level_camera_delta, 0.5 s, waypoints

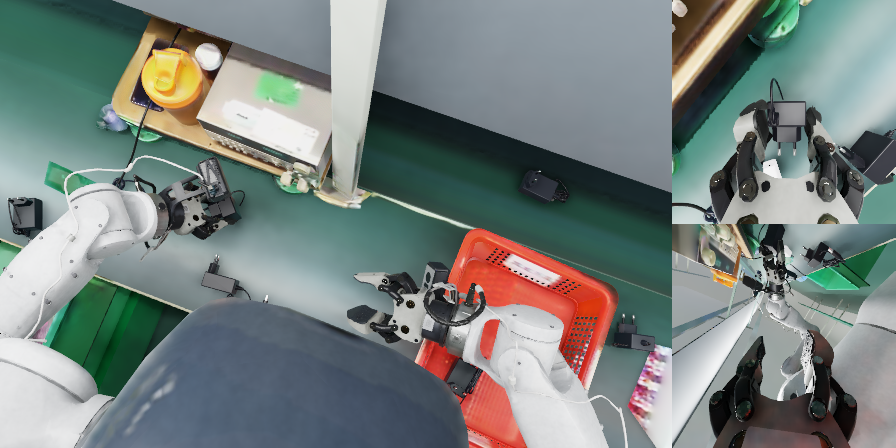R 31 780 36, -89 33 32, -15 44 -89, 53. L -212 959 207, 59 77 25, 39 0 -92, 45. Camera 1002, 0 98 18, 100 0 0

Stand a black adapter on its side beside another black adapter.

R500500500500500500499 L500496501500500500455
